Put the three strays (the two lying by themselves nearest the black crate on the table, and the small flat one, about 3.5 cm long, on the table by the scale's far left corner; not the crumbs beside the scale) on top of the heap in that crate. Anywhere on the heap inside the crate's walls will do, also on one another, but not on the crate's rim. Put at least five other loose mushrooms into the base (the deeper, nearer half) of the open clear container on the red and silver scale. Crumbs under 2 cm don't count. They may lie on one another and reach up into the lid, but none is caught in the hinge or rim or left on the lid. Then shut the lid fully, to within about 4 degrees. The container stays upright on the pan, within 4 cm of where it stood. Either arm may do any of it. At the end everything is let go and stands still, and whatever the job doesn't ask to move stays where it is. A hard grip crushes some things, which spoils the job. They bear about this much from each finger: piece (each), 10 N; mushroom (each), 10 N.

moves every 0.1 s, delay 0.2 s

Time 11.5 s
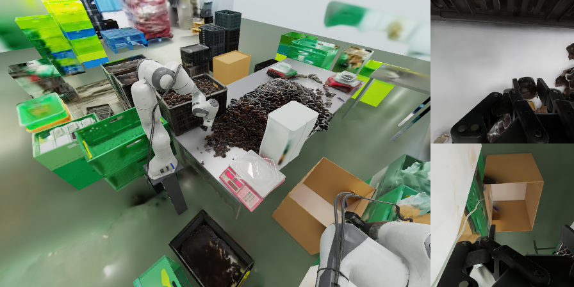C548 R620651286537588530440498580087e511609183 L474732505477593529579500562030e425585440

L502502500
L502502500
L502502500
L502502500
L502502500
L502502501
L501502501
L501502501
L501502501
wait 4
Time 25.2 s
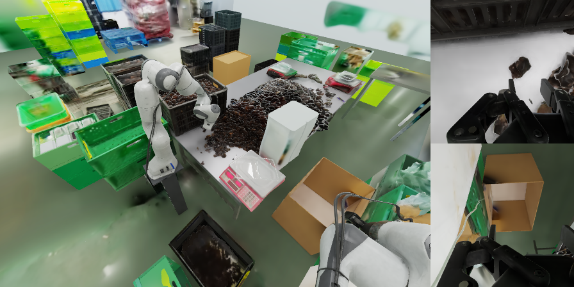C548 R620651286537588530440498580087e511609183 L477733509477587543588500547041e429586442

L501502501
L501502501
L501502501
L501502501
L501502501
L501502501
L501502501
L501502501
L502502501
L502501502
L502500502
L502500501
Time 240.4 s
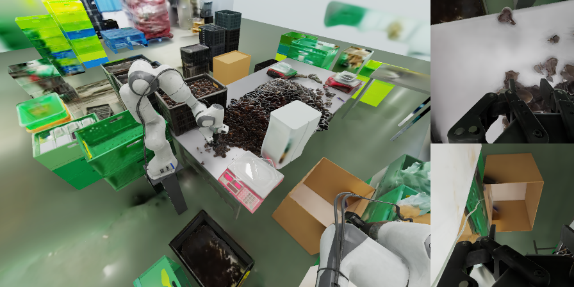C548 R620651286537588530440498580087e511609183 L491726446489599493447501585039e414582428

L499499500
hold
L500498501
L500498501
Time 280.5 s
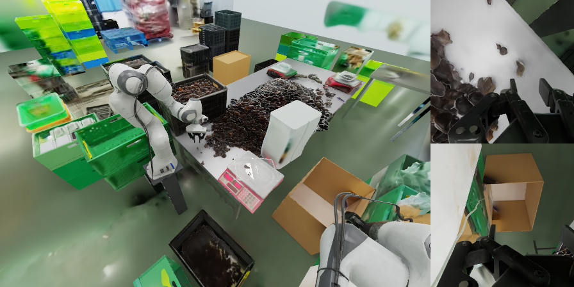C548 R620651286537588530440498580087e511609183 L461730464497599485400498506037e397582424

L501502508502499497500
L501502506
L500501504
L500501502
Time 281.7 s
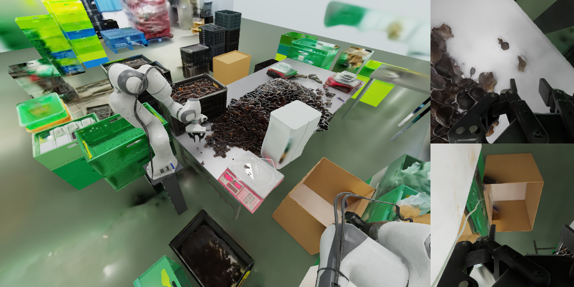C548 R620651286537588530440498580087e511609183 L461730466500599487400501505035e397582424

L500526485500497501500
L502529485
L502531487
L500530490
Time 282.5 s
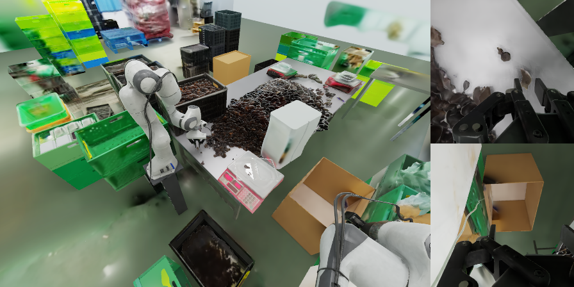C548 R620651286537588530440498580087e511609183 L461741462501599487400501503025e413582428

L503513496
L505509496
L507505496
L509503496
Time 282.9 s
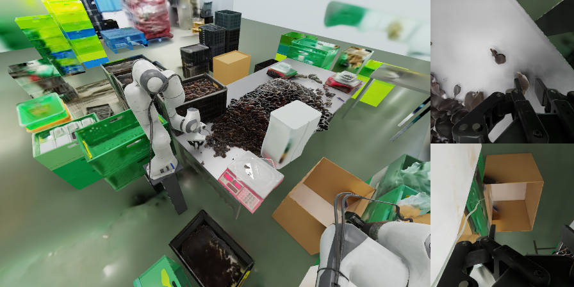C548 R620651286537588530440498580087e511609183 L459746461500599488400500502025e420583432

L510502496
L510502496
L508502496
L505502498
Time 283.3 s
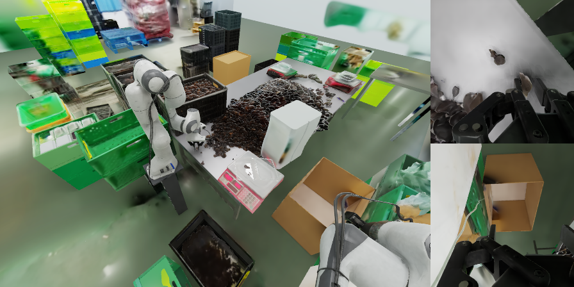C548 R620651286537588530440498580087e511609183 L459747461500599488400500502025e421583432

L502502499
hold
hold
hold
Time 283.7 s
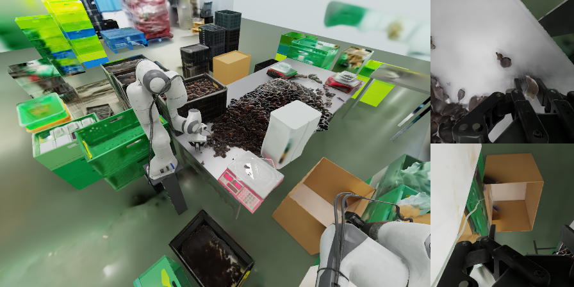C548 R620651286537588530440498580087e511609183 L461747460500599487400500503025e423583433

hold
hold
L500499500500500500488
L500499500500500500488
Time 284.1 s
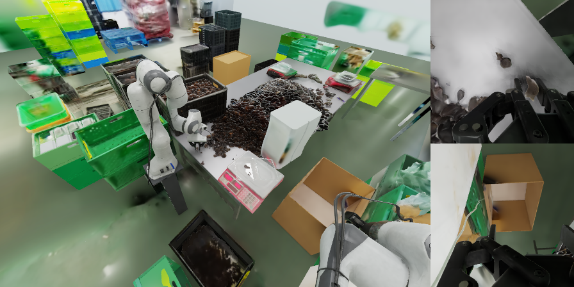C548 R620651286537588530440498580087e511609183 L461747460500599487400500502025e423583433

L500499500500500500490
hold
hold
hold
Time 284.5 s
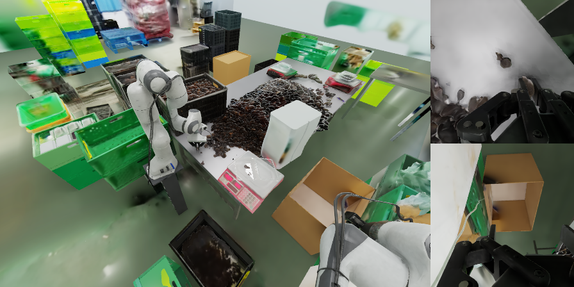C548 R620651286537588530440498580087e511609183 L461747460500599487400500502013e423583433

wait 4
L500497501
L500496501
L500491501
L499486502
L498477503
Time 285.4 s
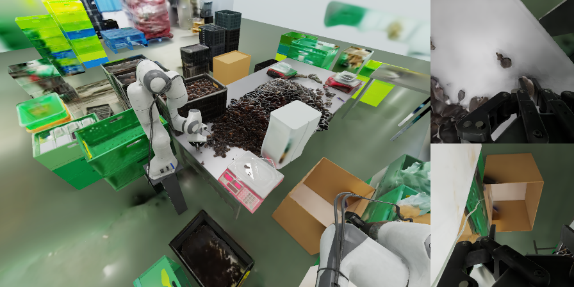C548 R620651286537588530440498580087e511609183 L461747460500599487400500503013e423583433

L496469502
L496458503
L496450504e451500425
L495459503e461502437
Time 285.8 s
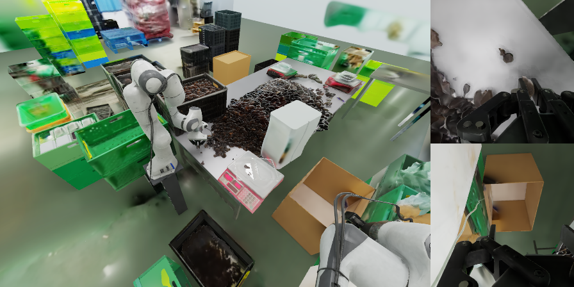C548 R620651286537588530440498580087e511609183 L462743462499599487400500504013e417582428

L494472502
L493485499
L492495495
L492500494
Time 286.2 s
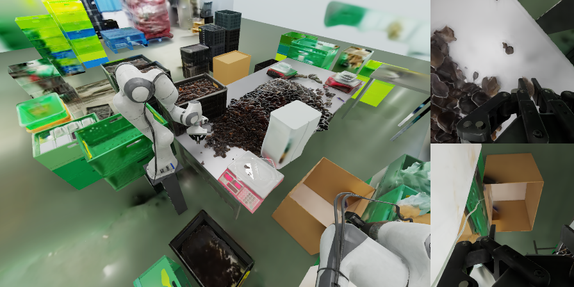C548 R620651286537588530440498580087e511609183 L463732464500599488400501504013e408582415

L493501494
L495500496
L497499497
L499499499
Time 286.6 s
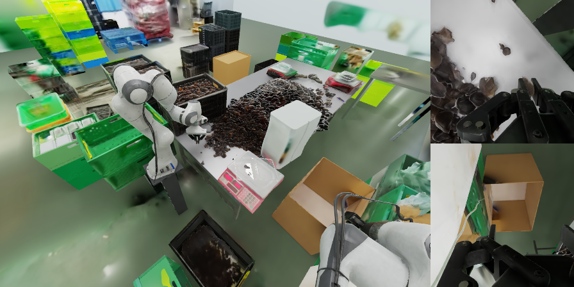C548 R620651286537588530440498580087e511609183 L461732463500599488400500503013e407582413

hold
hold
hold
hold
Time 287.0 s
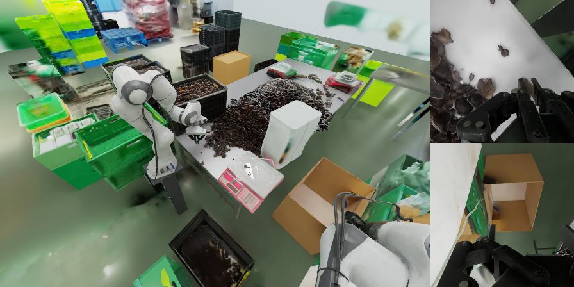C548 R620651286537588530440498580087e511609183 L461731463500599487400500502013e406582412

hold
L506498495500502499500
L512495490500504499500
L523490481501509498500
L533486474501512498500
L546480466501518497500
L555476460502522497500
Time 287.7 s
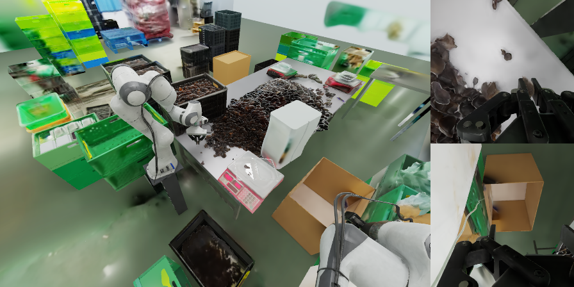C548 R620651286537588530440498580087e511609183 L463730460500599488400500507013e405583410

L563473455502527496500
L567472451502531496500
L568472449501534496500
L568472449501537496500
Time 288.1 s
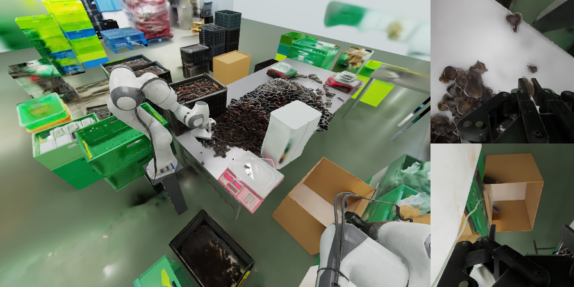C548 R620651286537588530440498580087e511609183 L477724449500600491404503529013e402583407

L567474451502539497500
L567477453502540498500
L568479453501540499500
L570480452500540500500
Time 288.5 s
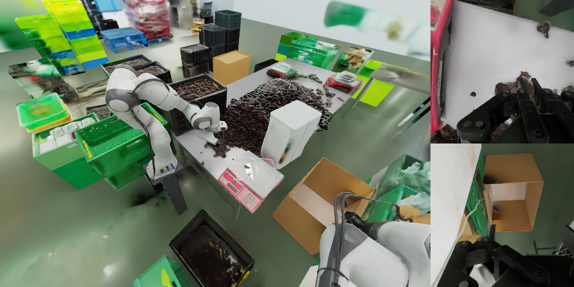C548 R620651286537588530440498580087e511609183 L496714433502600495420505560013e401584407

L570484453500538501500
L569486454500536501500
L567491455499533502500
L565495457499531502500
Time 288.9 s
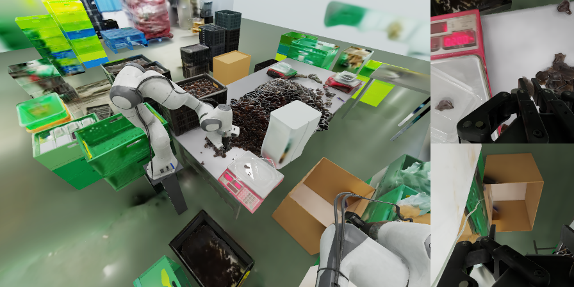C548 R620651286537588530440498580087e511609183 L513707419503600499448502585013e408583410

L562500460498527502500
L561503462498525502500
L557506464498522503500
L554508466498519503500
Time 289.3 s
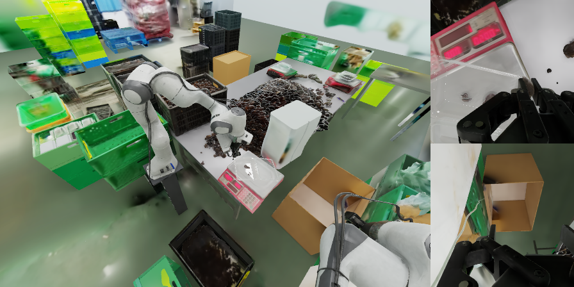C548 R620651286537588530440498580087e511609183 L528702407503600501474500597013e420583416

L549509470498515503500
L545510474498511502500
L539517479498507502500
L534524483498504502500
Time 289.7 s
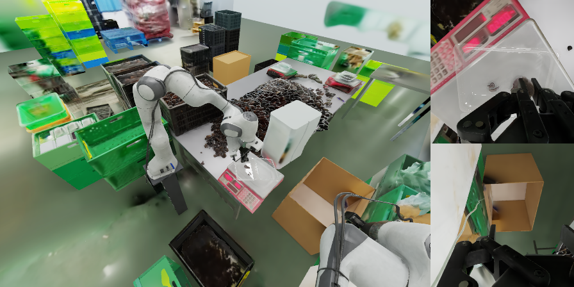C548 R620651286537588530440498580087e511609183 L540702397503600501493499600013e433586423

L526530489498502502500
L520535494
L516534499
L516531500
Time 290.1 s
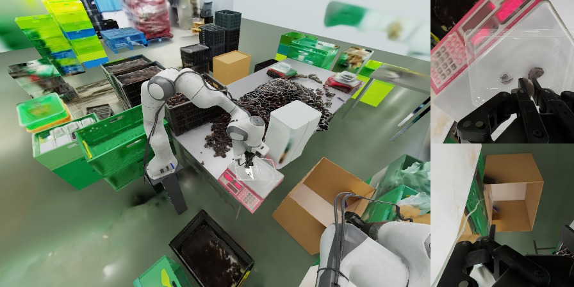C548 R620651286537588530440498580087e511609183 L545706392501600500497500600013e442589426

L516526500
L516522499
L516517499
L516513499
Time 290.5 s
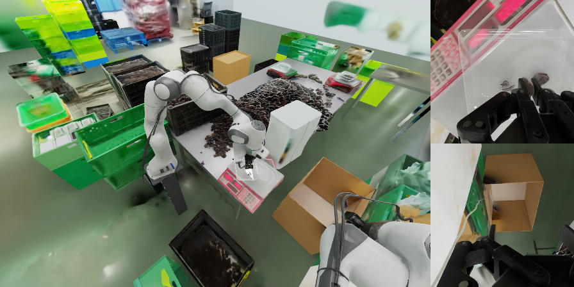C548 R620651286537588530440498580087e511609183 L546712392499600500497500600013e447592428

L516511499
L515510499
L515511499
L515511500
L513511499
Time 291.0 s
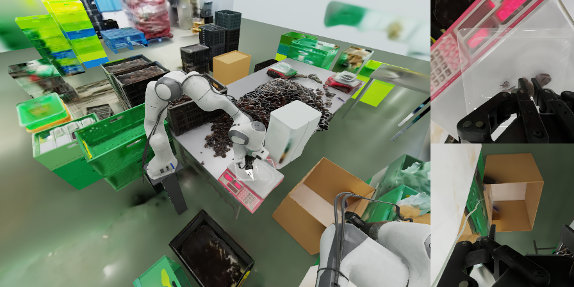C548 R620651286537588530440498580087e511609183 L546713392499600500497500600013e448592429

L509508499
L505505499
L502500499
L500497500
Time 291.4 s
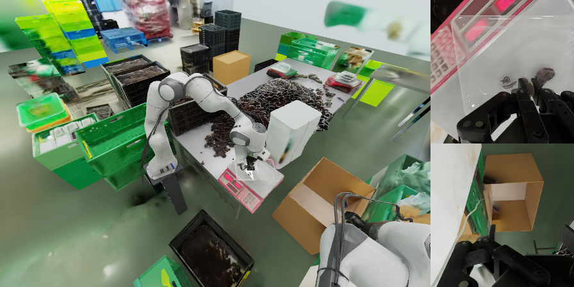C548 R620651286537588530440498580087e511609183 L549716392501600499497501600013e451594429

L499496500
L498497501
L497498502
L497498502
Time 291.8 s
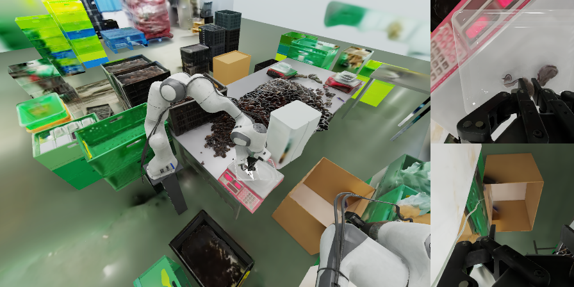C548 R620651286537588530440498580087e511609183 L550716391501600499497501600013e452595430

L497498502
L497498502
L497498502
L497498502
L497499502
L496499502
L496500502
L496501501
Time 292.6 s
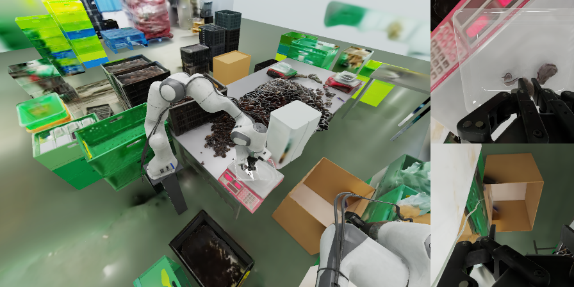C548 R620651286537588530440498580087e511609183 L550716391501600499497501600013e451594430

L497501501
hold
hold
hold
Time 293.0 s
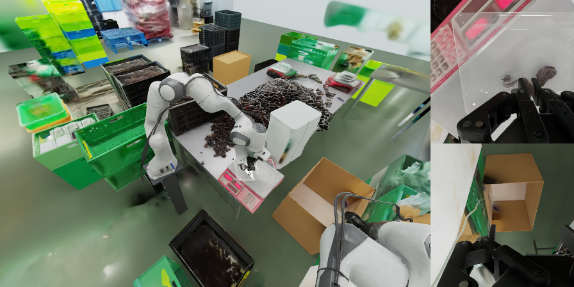C548 R620651286537588530440498580087e511609183 L549716392501600499497501600013e451594429

hold
L500500500500500500510
L500500500500500500510
L500500500500500500508
hold
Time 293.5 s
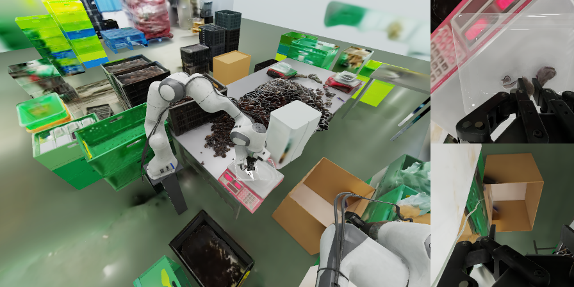C548 R620651286537588530440498580087e511609183 L549716392501600499497501600019e451594429

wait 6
L500492500
L500484500
L498474502
L496467503
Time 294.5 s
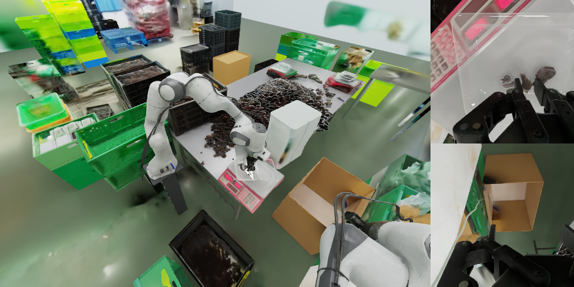C548 R620651286537588530440498580087e511609183 L550715392501600500497500600024e450594429

L489470511
L484475519499504501500
L474486533499509501500
L466494542499513501500
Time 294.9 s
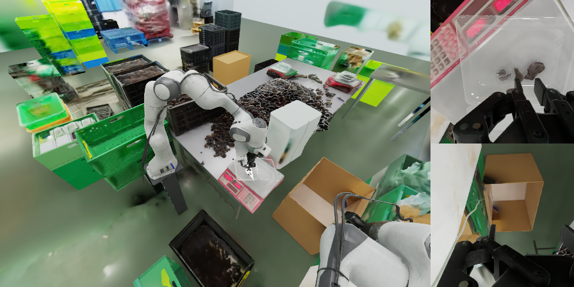C548 R620651286537588530440498580087e511609183 L549709394502600501496500600024e446591428

L458504552499518501500
L455510557499523500500
L456522557499526499500
L458530556499528498500
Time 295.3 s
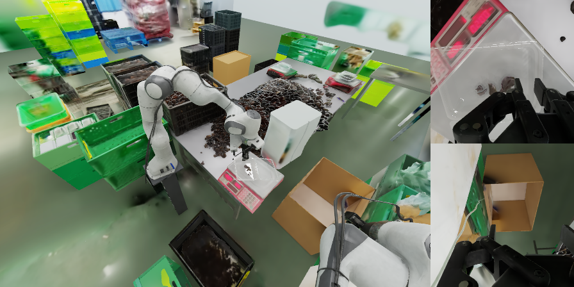C548 R620651286537588530440498580087e511609183 L540706408499600500508500600024e436587426

L462538551499528497500
L467542545499527497500
L473541538499523497500
L478538532498520497500
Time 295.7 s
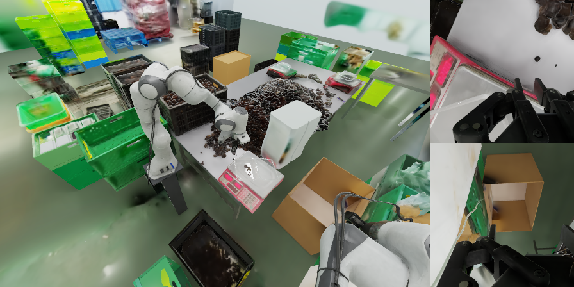C548 R620651286537588530440498580087e511609183 L527715426498600500533500594024e429584425

L484532525498516497500
L489528520498514498500
L495523514499511498500
L500519509499509498500
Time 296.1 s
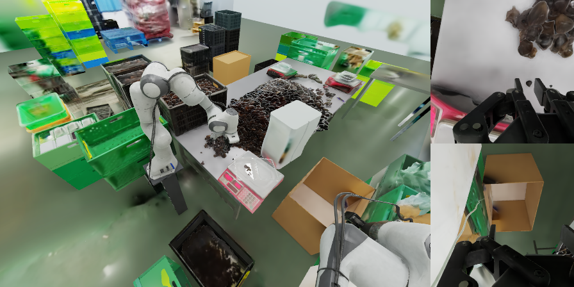C548 R620651286537588530440498580087e511609183 L518725437499600500549500587024e429584427

L504514504499506498500
L506510500498505498500
L507507499498504498500
L508506498498503498500
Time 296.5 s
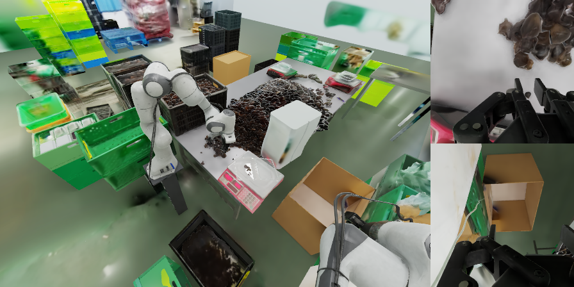C548 R620651286537588530440498580087e511609183 L515729440499600501554500584024e430585429

L508506498498503499500
L508506498498503499500
L507506498498502499500
L506505499
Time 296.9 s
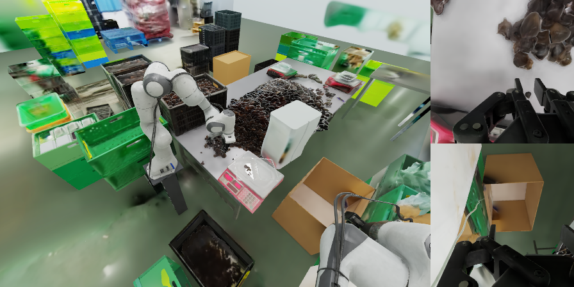C548 R620651286537588530440498580087e511609183 L516729440500600500555500584024e430585429

L505503500
L504500500
L504498501
L502498501
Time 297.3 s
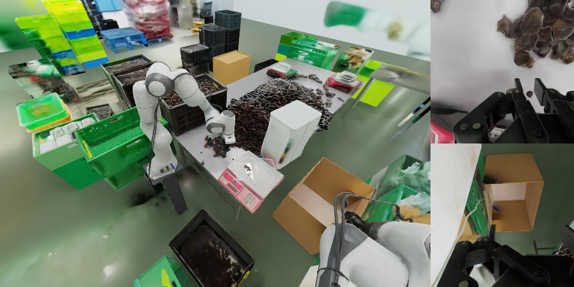C548 R620651286537588530440498580087e511609183 L516731440500600499556501583024e432585431

hold
L498499500
L498499500
L498500500
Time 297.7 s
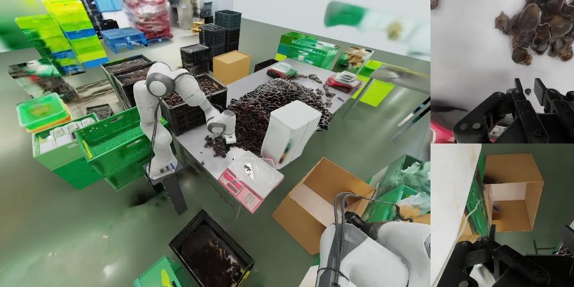C548 R620651286537588530440498580087e511609183 L518731440501600499556501583024e432586431

L498499500
L498499500
L498500500
L498500500
L498499500
L498499500
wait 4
L498505502501500500525
L495511504501500500525
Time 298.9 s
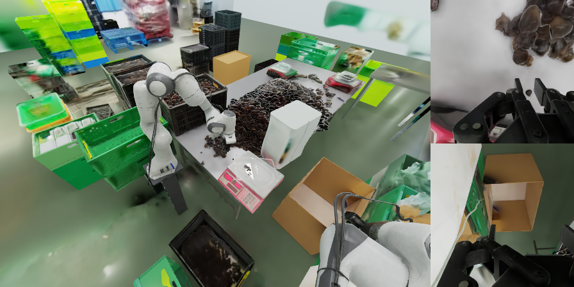C548 R620651286537588530440498580087e511609183 L517731440500600499556501583024e432586431

L493520506500500500522
L491528506499499500512
L494533504
L498536501
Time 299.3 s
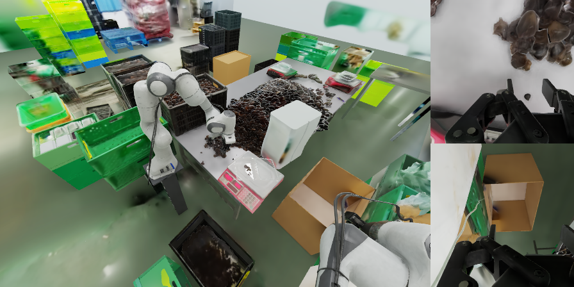C548 R620651286537588530440498580087e511609183 L516732442499600500557500582047e433586433

L501534497498500497500
L503531494498500497500
L504526492499500497500
L505522492499500497500
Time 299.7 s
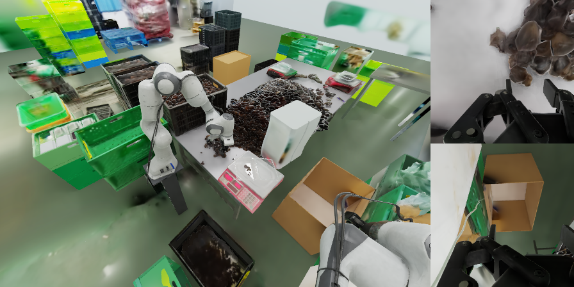C548 R620651286537588530440498580087e511609183 L514739444498600500556501583048e437588437

L506517492499499497500
L507514493499499497500
L508510493499500497500
L508508494499500497500
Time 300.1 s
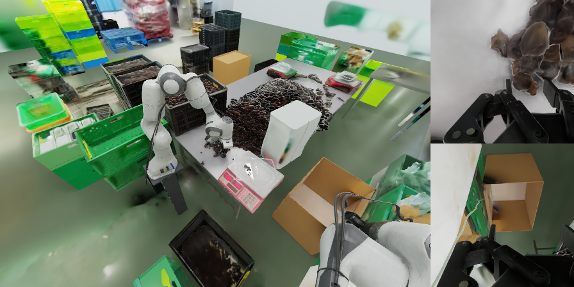C548 R620651286537588530440498580087e511609183 L513746444498600500556501583048e442591441

L508506494498500496500
L508505494498500496500
L507505494498500497500
L507505494498500497500
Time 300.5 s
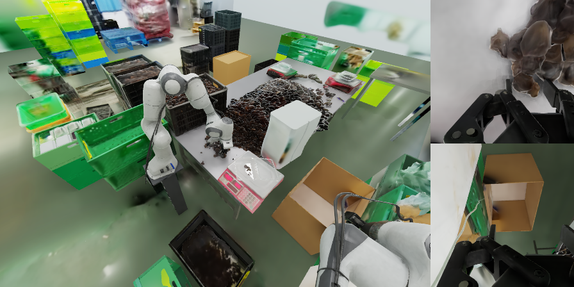C548 R620651286537588530440498580087e511609183 L513746444498600500556501583048e443592441

L505505495
L504504496
L502502497
hold
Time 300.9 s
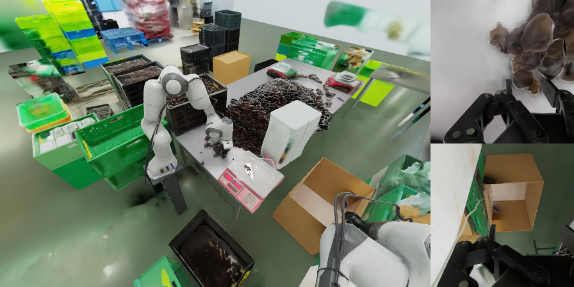C548 R620651286537588530440498580087e511609183 L514747443500600499556501583048e444592442

hold
hold
hold
hold
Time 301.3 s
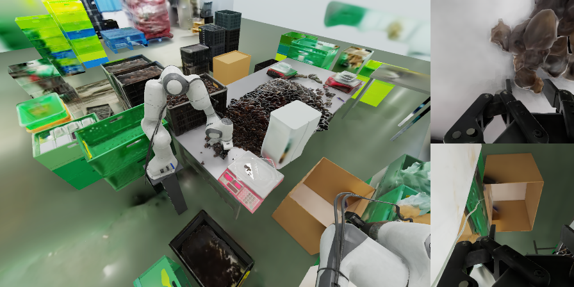C548 R620651286537588530440498580087e511609183 L515748442500600498556501583048e445593443

hold
hold
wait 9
L499499501501500500486
L499499501501500500486
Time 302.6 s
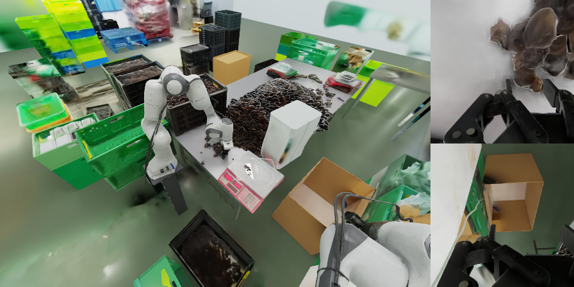C548 R620651286537588530440498580087e511609183 L515748442501600498556501583048e445593442

L499499501501500500489
hold
L498500501
L498500501
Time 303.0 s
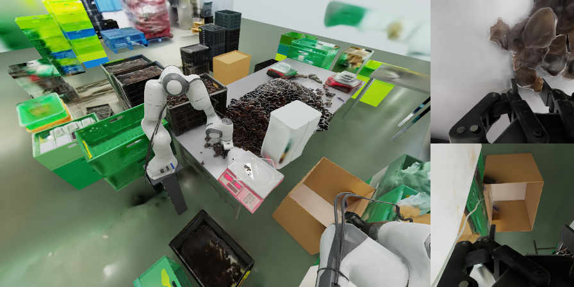C548 R620651286537588530440498580087e511609183 L515748442501600499556501583034e445593442

L498500500
L498500500
L498500500
L498500500
hold
L499499500
L499497500
L500492500
L500488500
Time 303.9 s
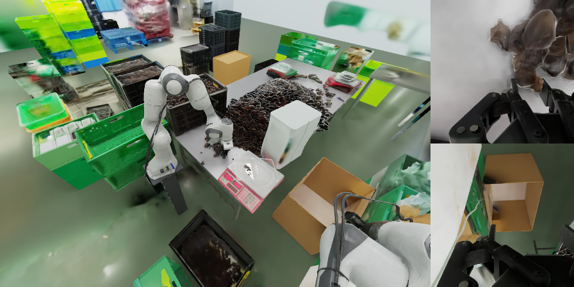C548 R620651286537588530440498580087e511609183 L515748442501600499556500583034e444592442

L499479499
L499471498
L498460499
L497453500
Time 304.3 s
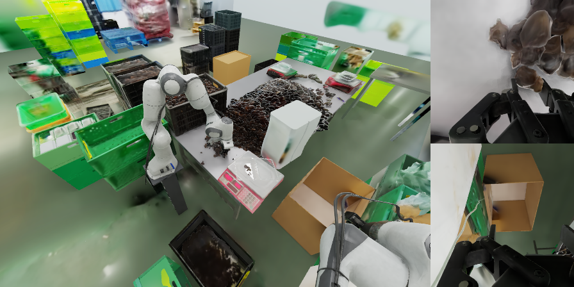C548 R620651286537588530440498580087e511609183 L515745442501600500555499583034e442591440

L496463501
L495476501
L495490500
L496499499
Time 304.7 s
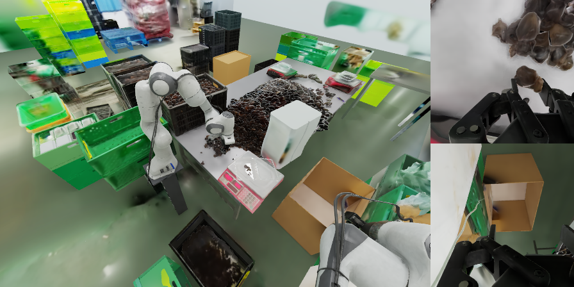C548 R620651286537588530440498580087e511609183 L516733442501600500555499584034e434586433

L498502498497501501500
L500502498497501501500
L501502498497501501500
L502501498
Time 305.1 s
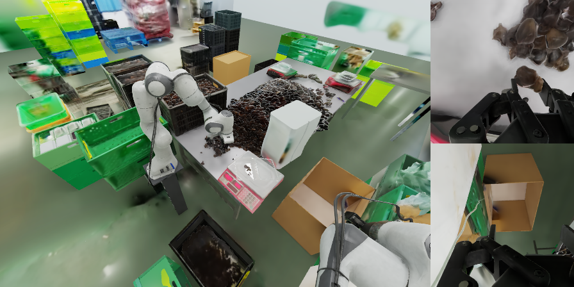C548 R620651286537588530440498580087e511609183 L514731443501600501555499583034e431585431

L503501498
L504501498
L504501499
L504501499
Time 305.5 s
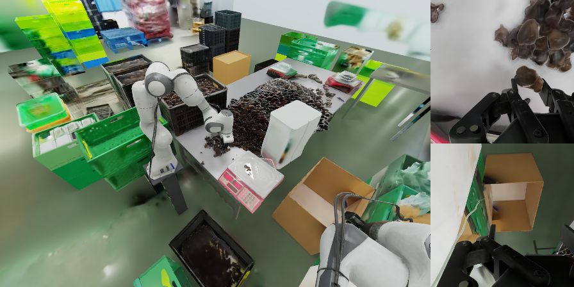C548 R620651286537588530440498580087e511609183 L514731443500600500556500583034e431585431

L503501499
L503501500
hold
hold
